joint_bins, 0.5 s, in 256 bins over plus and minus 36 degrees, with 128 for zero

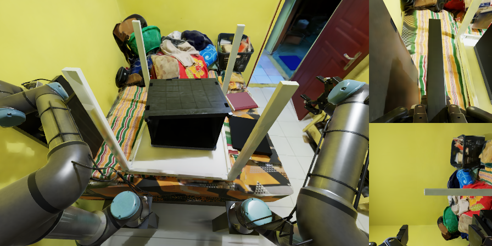R joints -122 -76 -84 -200 220 -269, 410 -474 627, 95 31 1, 1 0 -100, 88. L joints 132 -89 87 -106 -114 -142, 404 710 407, 48 -12 -87, -1 -99 13, 25. Camera -117 41 974, 64 1 -77, 5 -100 2

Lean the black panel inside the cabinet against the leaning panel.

128 128 128 128 128 128 254 128 128 128 129 128 129 1
